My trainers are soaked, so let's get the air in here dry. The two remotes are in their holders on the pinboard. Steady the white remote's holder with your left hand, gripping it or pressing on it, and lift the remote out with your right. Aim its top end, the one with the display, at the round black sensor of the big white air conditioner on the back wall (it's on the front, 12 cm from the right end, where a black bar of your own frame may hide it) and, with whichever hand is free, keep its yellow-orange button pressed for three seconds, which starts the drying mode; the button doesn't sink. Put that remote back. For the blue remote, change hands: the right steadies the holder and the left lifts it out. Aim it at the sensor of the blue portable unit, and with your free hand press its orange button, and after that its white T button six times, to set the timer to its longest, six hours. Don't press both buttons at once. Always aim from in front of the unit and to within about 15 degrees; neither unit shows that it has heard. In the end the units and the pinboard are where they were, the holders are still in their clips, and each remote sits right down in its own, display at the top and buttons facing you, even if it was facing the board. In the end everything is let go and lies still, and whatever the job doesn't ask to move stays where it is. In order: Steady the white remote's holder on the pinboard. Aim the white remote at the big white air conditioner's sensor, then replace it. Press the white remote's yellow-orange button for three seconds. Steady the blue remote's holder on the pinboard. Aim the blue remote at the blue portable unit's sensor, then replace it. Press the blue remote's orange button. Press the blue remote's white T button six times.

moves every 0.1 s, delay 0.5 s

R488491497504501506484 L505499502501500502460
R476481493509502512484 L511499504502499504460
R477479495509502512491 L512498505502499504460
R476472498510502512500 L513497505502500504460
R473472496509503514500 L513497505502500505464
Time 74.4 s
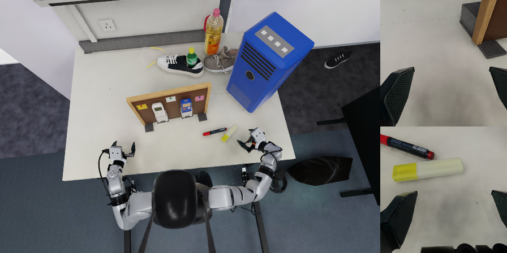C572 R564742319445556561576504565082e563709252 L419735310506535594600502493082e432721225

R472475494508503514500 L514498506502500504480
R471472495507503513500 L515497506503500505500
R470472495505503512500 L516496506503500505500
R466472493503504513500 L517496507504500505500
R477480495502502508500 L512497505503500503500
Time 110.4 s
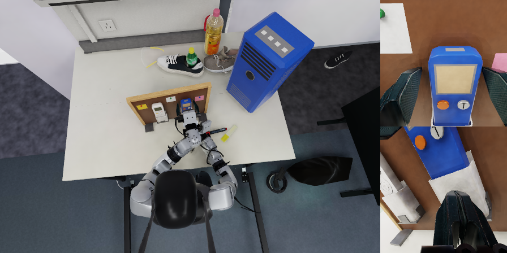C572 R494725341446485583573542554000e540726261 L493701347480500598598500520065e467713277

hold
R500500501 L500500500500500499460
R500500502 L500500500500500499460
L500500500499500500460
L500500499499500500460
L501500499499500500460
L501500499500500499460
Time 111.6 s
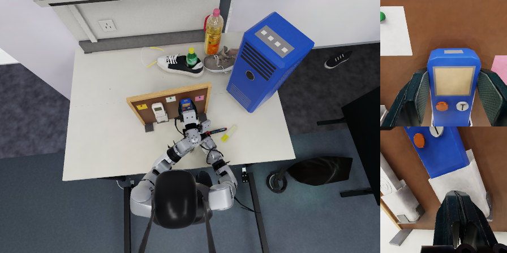C572 R494725341446485583573541555000e540726262 L493701347481500598598500519046e467713277

L501473496503500501490
L501462495504500501490
L501461495504500501490
L499462496
L499462498
L499476499
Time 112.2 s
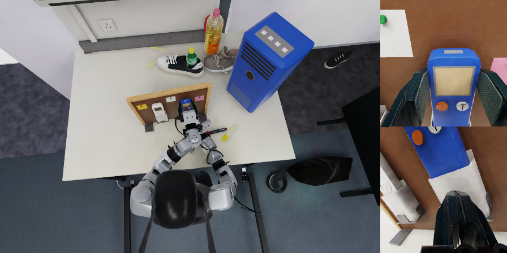C572 R494725341446485583573541555000e540726262 L493697347481499598598499519046e468711278

L498491500
L498500501
hold
hold
hold
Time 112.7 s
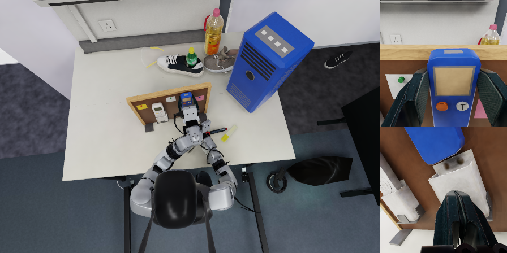C572 R494725341446485583573541555000e540726262 L494680345481494598598499519046e470706282

hold
hold
hold
hold
R503500493499502498500 L503502489498500502490
R505500485498503496500 L508503477496500504490
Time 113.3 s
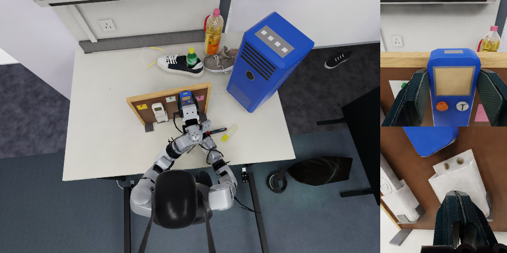C572 R494725341446485583573541555000e540726261 L493680345480495598598499520046e471704282

R507499481495506491500 L512505480491502508490
R507498484492508486500 L513508490487503512490
R507498485491510483500 L510512500485502515490e517491497
R507499485491511482500 L509516503484502516490e517491497
R508500485493512482500 L507516504485502516490
R509501485494513482500 L504515505486501517490
R509501485496514481500 L508519504486503516490
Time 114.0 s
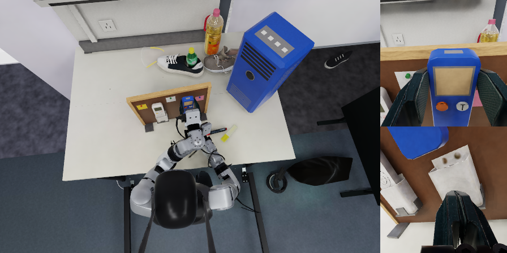C572 R497726337452496587580537546000e544725258 L496680340482501598598509518046e474704281

R509500486498514481500 L510521503486504515490
R508498486501514481500 L510524502486505514490
R509498486503514480500 L511524502486505514490
R508498487505513480500 L511526501487505514490
R508497488507513481500 L511528500487505514490
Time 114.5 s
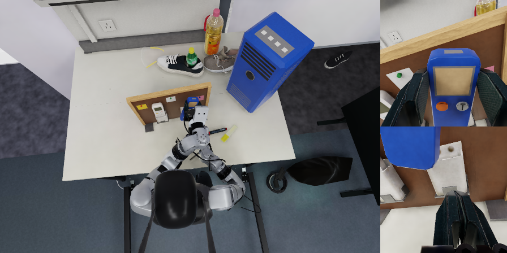C572 R500726331471517594595518526000e547724257 L501686341484517597593535509046e479699281

R507496489509513482500 L511533498487506513490
R506495490511513483500 L511536497487507513490
R504495492513512485500 L510538494487508510490
R502497494513510488500 L509536493488507507490
R501497495512507491500e490506490 L508532493489506505490
